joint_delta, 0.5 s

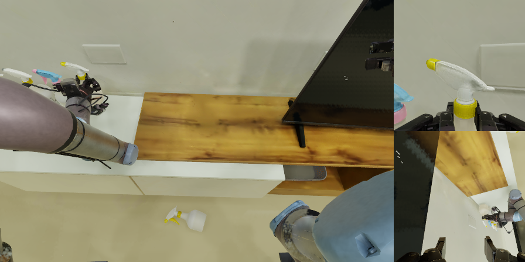R joints 31 -106 93 -42 -38 -131, 425 -384 907, 50 72 -49, -82 57 0, 55. L joints 74 -48 119 -240 -61 176, 704 423 588, 95 23 -19, 23 -97 -2, 29. Camera 74 9 1187, 53 -4 -85, -4 -100 2

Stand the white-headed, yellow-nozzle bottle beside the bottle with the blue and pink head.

R500500500500500500499 L503536495465490497471
